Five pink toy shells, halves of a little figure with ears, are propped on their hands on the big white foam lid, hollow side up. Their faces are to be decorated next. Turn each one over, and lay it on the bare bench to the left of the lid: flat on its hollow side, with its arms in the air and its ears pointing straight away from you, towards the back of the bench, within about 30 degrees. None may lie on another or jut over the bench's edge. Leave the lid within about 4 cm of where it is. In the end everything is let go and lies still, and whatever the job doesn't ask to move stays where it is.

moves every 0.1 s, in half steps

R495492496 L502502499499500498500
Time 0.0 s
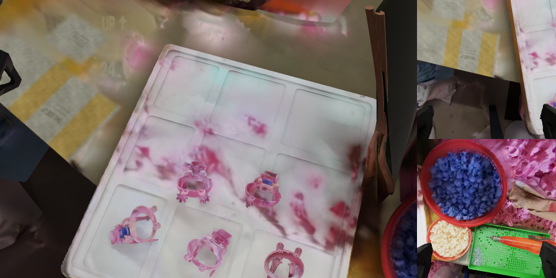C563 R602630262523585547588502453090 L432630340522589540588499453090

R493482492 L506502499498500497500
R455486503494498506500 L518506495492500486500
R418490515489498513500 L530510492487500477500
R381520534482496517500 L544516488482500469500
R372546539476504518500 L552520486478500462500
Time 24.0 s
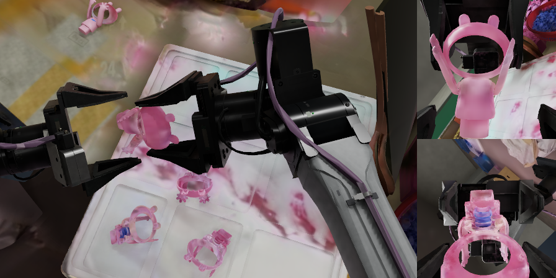C563 R479630317404529503519569430058 L479639323597504524514571431085

R495498496 L497488499
R496500498 L497488499
R496500498 L497488499
R496500498 L497490499
R496500498 L497490499
R495500496 L497490499
R498500497 L498490497
R498500497 L498490497
L498490497
L498490497
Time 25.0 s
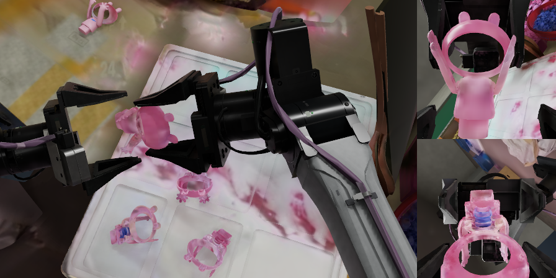C563 R478630317404529503519569430058 L479639324597504525515571431085

L498490497
L496492498
hold
hold
hold
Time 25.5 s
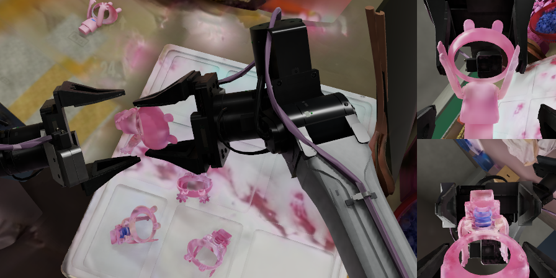C563 R478630317404529502519569430058 L479637323597503525516571432085

hold
hold
hold
L500502500500500500478
L500500500500500500478
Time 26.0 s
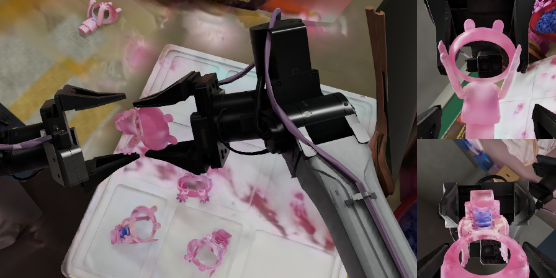C563 R478630317404529502519568430058 L479637323597503525516571432070

L500500500500500500460
L500500500500500500460
L500500500500500500470
L501502497498502501484
L501502497500502500485
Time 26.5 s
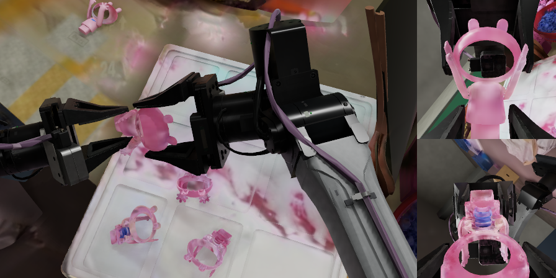C563 R478630317404529502519568429058 L479637324596502526517571432036

L501502497500502500484
R500498500503500501532
R500498500503500501532
R500498500502500499521
hold
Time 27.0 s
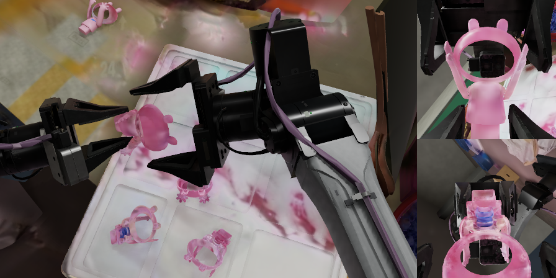C563 R478630317404529502519569430089 L479637324596502526517571432036

hold
R502504499
R506506499 L491502496
R513504499 L481502495
R530510499500502493500 L456516516489490504490
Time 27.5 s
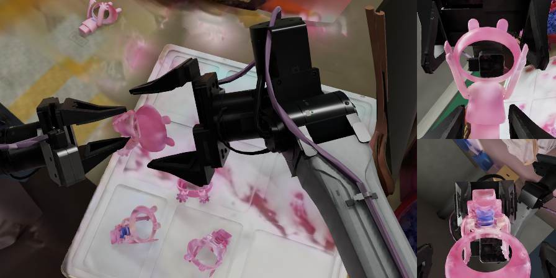C563 R478629316404529502520568430089 L477636323597502526517572433036

R548518500503506485500 L434534538474480508490
R548536495504508470500 L435560572457470513490
R551556496504510459500 L446578591446468515490
R543570487503508450500 L462582610442464515490
R540584482501506446500 L464574627444460516490
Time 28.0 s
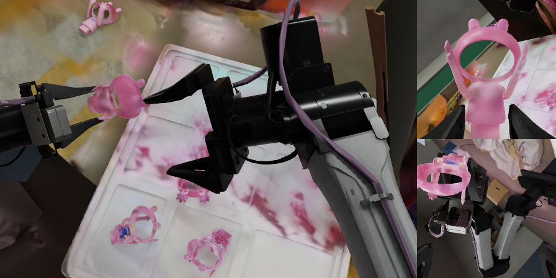C563 R484633315410544506528567432089 L466647339589518541526554420036

R539592475499504443500 L469570631449458515490
R540590473501502442500 L469564631455458514490
R536586466501496442500 L470570633455456514490
R535580461501492442500 L470576633454456517490
R541576456499490443500 L470578633454456517490
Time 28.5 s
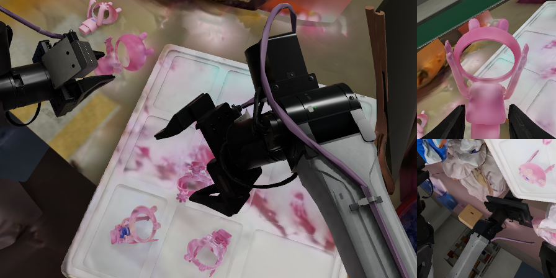C563 R489647310427568505548557433089 L463660364575540552543531415035

R546574455500490444500 L469580631454456517490
R549570456500488444500 L467586627453454518490
R553568451499486443500 L467594623450454517490
R553558449499482443500 L467600616450454517490
R555558448498480444500 L466608609448454518490
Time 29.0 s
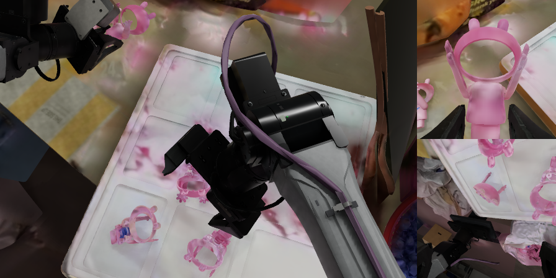C563 R494659304449586501568541439089 L460675391557561555561513422035

R557558447496480445500 L467614595448456518490
R558562448491478445500 L469618582451458519490
R554566453492480449500 L470618556457466518490
R546568460489482453500 L473618537464472514490
R538572466488486463500 L476600511474482510490
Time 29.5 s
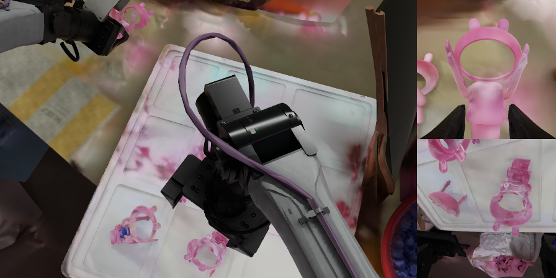C563 R500668297471596495582522447089 L458694407541577548575501434035

R531566473490490471500 L482582501484488509490
R528552477492494477500 L486552499492492507490
R524536486495496482500 L488532503496496505490
R520524491496498486500 L490524503
R520520491496498489500 L492524502
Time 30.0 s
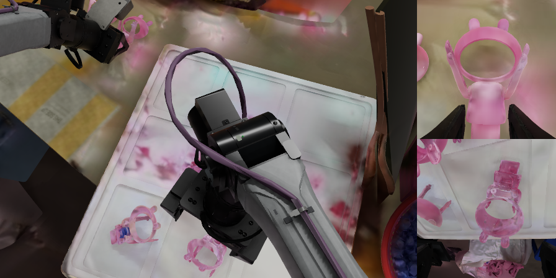C563 R501673295476597492585517449089 L457700406539580546578499437035

R521520488496498489500 L492524502
R520520486493498488500 L490522503
R522520485493498488500 L492518502
R520518486493498488500 L491510505
R520516486493498488500 L491508505
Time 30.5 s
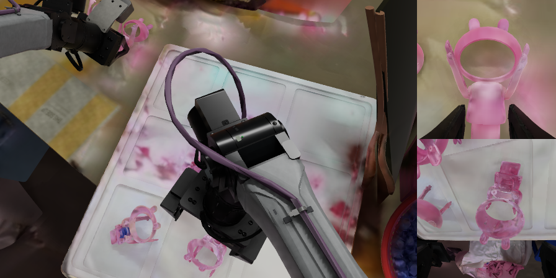C563 R501674296477597492585517449089 L457702406538581545578498437035

R520516486493498488500 L491508505
R520516486496498489500 L491508505
R520512486496498489500 L491508505
R520512486496498489500 L491508505
R522512485496498489500 L493506504
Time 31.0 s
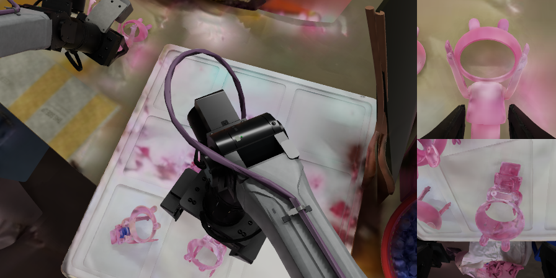C563 R501674296477597492585516449089 L456703406538581545578498437035

R522512485496498489500 L496504505
R522512485496498489500
R522512485496498489500
R522512485496498489500
R518508487497498490500
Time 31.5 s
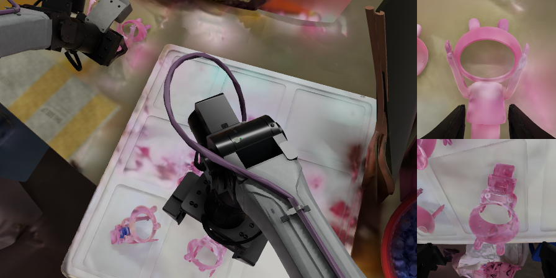C563 R502676295479597491585513449089 L456703407537581545578499438035

R513500490497498495500
R508496493
R504494495
R504494495
R502494496
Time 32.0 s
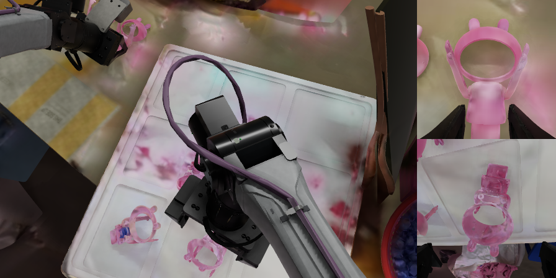C563 R503677294481598490586511450089 L456703407537581545578499438035

R501494497
R501494497
R502494499
R499506498501500497500 L501502497500500500523
R495518496501498497500 L501502497500500500523
R491536492500496496500 L501502497500500500517
R486548492
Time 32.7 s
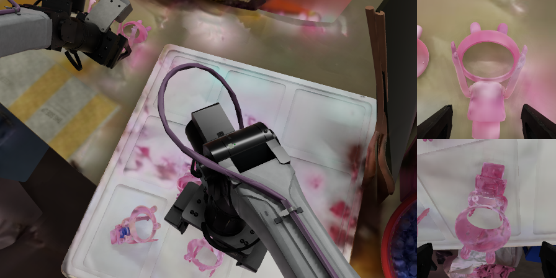C563 R503680292484598488587508452089 L456703407537581545578499438057

R482552497
R482554501
R483544507507502500500
R484536509508502502500
R488522511508504502495 L500502496
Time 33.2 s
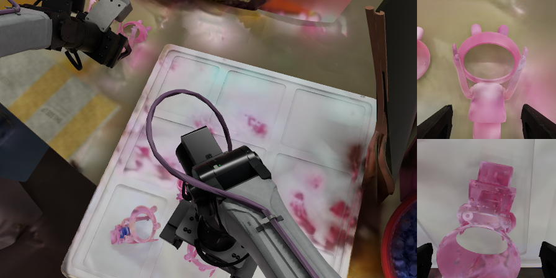C563 R502690290486598488589507454088 L456703407537581546578499438057

R490512510505504501495 L500504496
R493502511504506502460 L500504496
R493498508504506502461 L500504496
R494498506501506502479 L500504496
R496498505501504502489 L500504496
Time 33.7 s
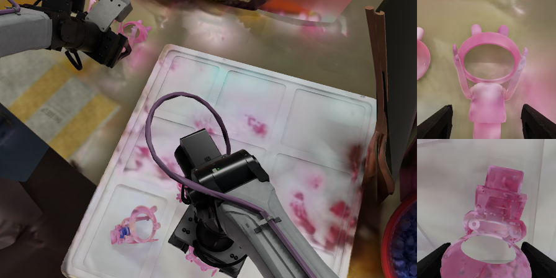C563 R501692291485598489588509454057 L456703407537581546578500438057

R495498503501504502489 L500504496
R495498503501504502489 L500504496
R495498503 L500504496
R497498502 L500502496
R497498502
hold
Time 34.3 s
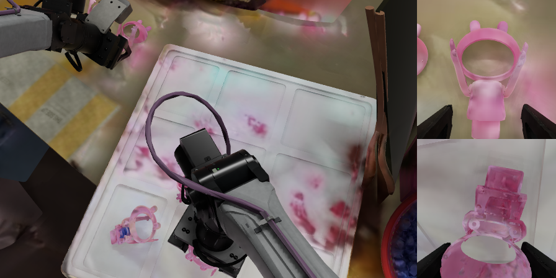C563 R501692291485598490588509454057 L456703407537581545578499438057

R497484502 L500490500
R497470502504504502490 L501480502
R492432514520488514490 L500444496502500496500
R484392525536472526490 L500406488505500493500
R478374545561448539490 L502372464502502483528
R472376560579430545490 L508344445498504473528
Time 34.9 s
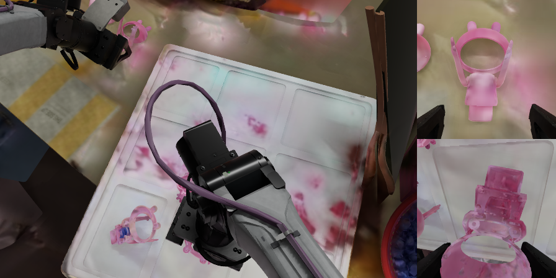C563 R499680294476597503592524469057 L455696403538581544578497437077

R469402571591416542490 L513346423491506464515
R468420585600410537490 L515368406482508457500
R467426591611408529490 L519398388474510455500
R465414592620408524490 L521416380469512453500
R465398587629410516490 L524418378468512452500
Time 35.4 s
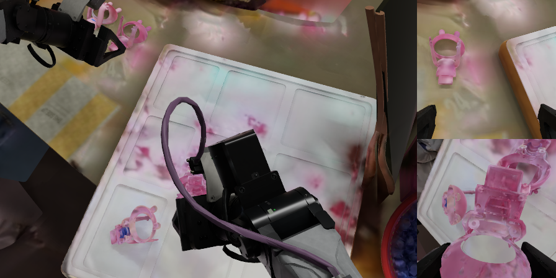C563 R496674304451582531586538534057 L457676387557574536573475436085

R466382586638412511490 L528412376468512449500
R473376578643418503490 L528410376470512448500
R478372570647422499490 L530408375470512448500
R484372560651428490490 L530412375468514449500
R487368554654432483490 L530414375467514450500
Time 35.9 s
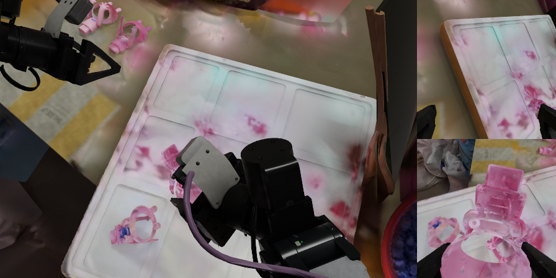C563 R494664316432553552556492582057 L461663365576561520559446440085

R492368542657438477490 L530418372467516450500
R496366533661444475490 L529420370464516449500
R499370522660452470490 L531420369462518450500
R502372515663458466490 L534420370463520452500
R503384510663466462490 L538424370462522455500
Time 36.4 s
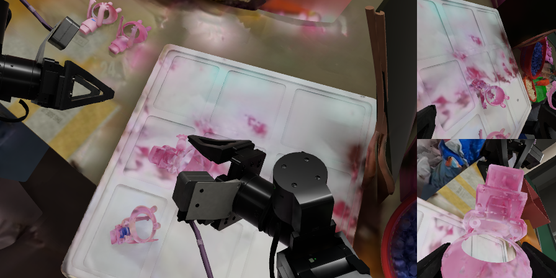C563 R493648322421519558523421557057 L465653344590543505539423449085

R506402506663472459490 L541428366461524456500
R502438508651480457490 L552436369458528459500
R502466511640486459490 L557442375460530463500
R495488515615492467490 L568454397467530471500
R491498517593494474490 L573462414473528476500
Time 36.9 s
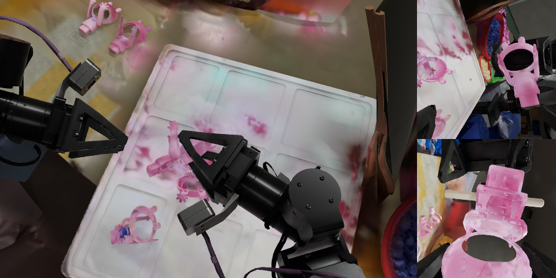C563 R492644325415497553496401488057 L476648320595525482518408466085

R493488511565496485490 L572468445481520483500
R496472509547498494490 L567472464489514488500
R499456505537498500490 L553474484497506490500
R500456504529498502490 L541482495499500494500
R500466504522498501490 L524488502
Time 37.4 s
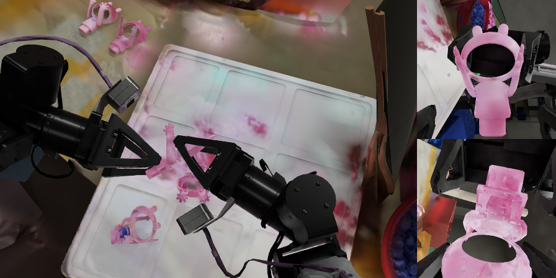C563 R491644325415492552491405470057 L487646313594519472510405471085

R500474504517498502490 L515490503
R500476504515498503490 L508490502
R503478505514498504490 L504492500
R503478505513498502490 L503494498
R501480506513498502490 L502494499
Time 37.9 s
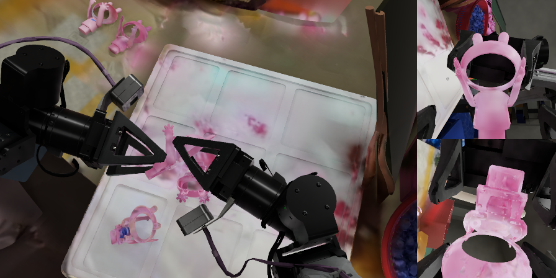C563 R490644325414491551491406469057 L488646314595518474510405471085

R501480506513498502490 L501496497
R501480506511498503490 L502494496
R501480506511498503490 L502494496
R501480506511498503490 L501494497
R501480506511498503490 L502494496
R501480506511498503490 L502494496
R502482503510498501490 L501494497
R504486502507500500490 L501494497
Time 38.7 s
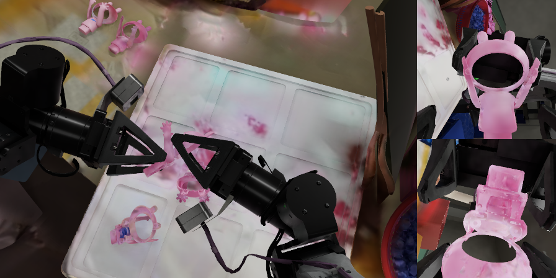C563 R490642325414489549492407465057 L488646314595518474510405471085

R504492502 L502494496
R505496504 L502494496
R505496504 L501494497
R505496504 L501494497
R504496502 L502494496
R505496501 L502494496
R504496502 L501494497
R504498502 L501494497
R504498502 L502494496
R504498502 L502494496
R504498502 L501494497
R504498502 L501494497
R504498502 L502494496
R503500501 L499490487499508498486
R499500498500500500490 L497484479497516499486
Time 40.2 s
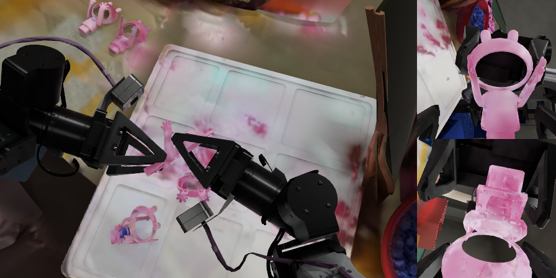C563 R490641325414488549492407464057 L488646314595518474511405472075

L497484479497516499492
L499480482499514498500
L498480485500510496488
L500480488500508496488
L500478488501508495494
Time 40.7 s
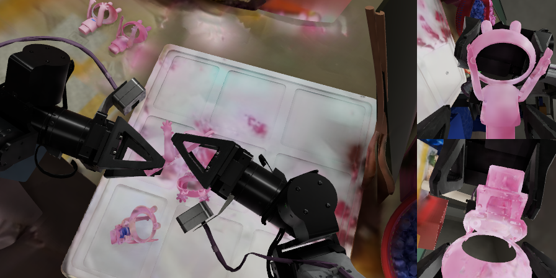C563 R490641325414488549492407464057 L488646312594519470511404473060

L501480490501506495500
L501480490501506495500
L501480490501506495500
L501480490501506495460
L501480490501506495460
R501492497 L499488494500504500478
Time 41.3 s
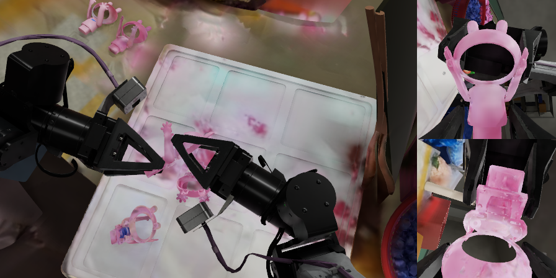C563 R490643325414490549491407465057 L488645312593518469509404472037

R501488497 L498492497498502501484
R502490499 L498492497498502501484
R501492497 L500494496497502499484
R501492497501500502533 L500494496
R501490497501500502533 L498494497
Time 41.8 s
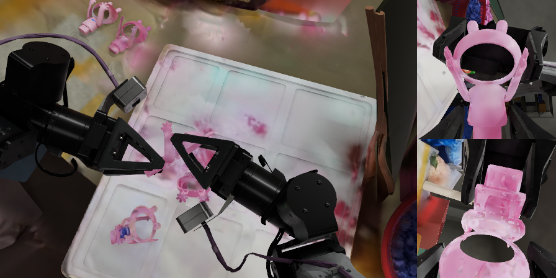C563 R490642325414489549492407464079 L488645312593518469509404472037

R502494499501500502521 L500494496
L500492496
L498492497
L498492497
R500502493 L493492500
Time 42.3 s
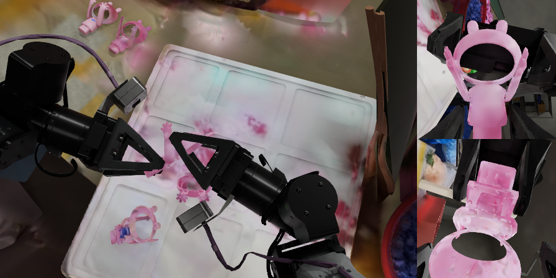C563 R490641325414487549492408462089 L488645312593518469510404473037

R503500485 L485490502
R503502468481500499500 L458488531511494498490
R504498454468500500500 L433486559521486500490
R499498462451504498500 L415492593534478503490
R487506477439504498500 L410508600542476508490
